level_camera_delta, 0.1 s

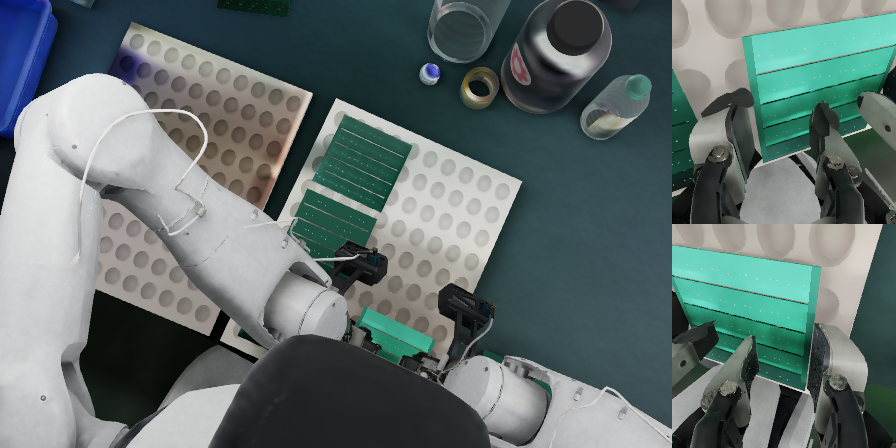R 108 1201 -22, -33 93 15, 85 36 -39, 36. L 32 1201 12, 33 93 -15, 84 -36 -40, 37. Camera 1255, 0 99 15, 100 0 0

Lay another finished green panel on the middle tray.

R499503500500500501499 L501501498499500498498
